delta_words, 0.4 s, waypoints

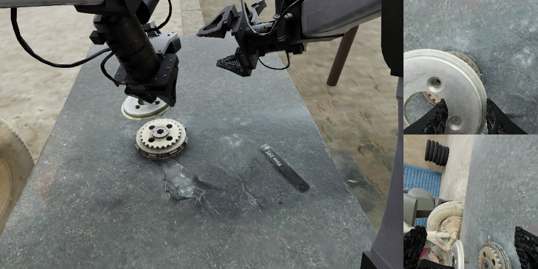R 16 286 555, -85 35 40, 44 88 15, 90. L -85 322 423, 20 94 26, 95 -13 -29, 39. Camera 444, -2 70 71, 100 3 0

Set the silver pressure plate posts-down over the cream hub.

R up 4 tipaway 1 L down 26 near 7 tipaway 1 cw 2 tipleft 7 close 39
